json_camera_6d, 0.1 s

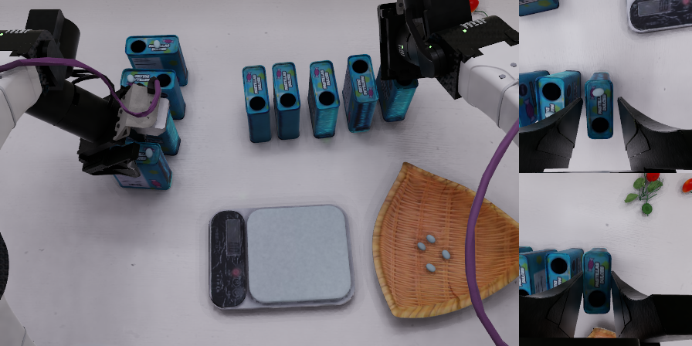R 205 -165 868, -4 -30 95, 99 -11 1, 35. L -172 -28 845, 67 34 66, -8 92 -39, 53. Camera 855, -4 -39 -92
{"right": {"position": [0.205, -0.165, 0.868], "rotation": [-0.108, -0.947, -0.301, 0.993, -0.115, 0.006], "gripper": 0.035}, "left": {"position": [-0.172, -0.028, 0.845], "rotation": [0.742, -0.208, -0.638, -0.081, 0.916, -0.393], "gripper": 0.053}}

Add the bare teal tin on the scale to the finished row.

{"right": {"position": [0.206, -0.160, 0.871], "rotation": [-0.101, -0.946, -0.307, 0.994, -0.108, 0.005], "gripper": 0.025}, "left": {"position": [-0.172, -0.028, 0.845], "rotation": [0.742, -0.210, -0.636, -0.080, 0.915, -0.395], "gripper": 0.052}}
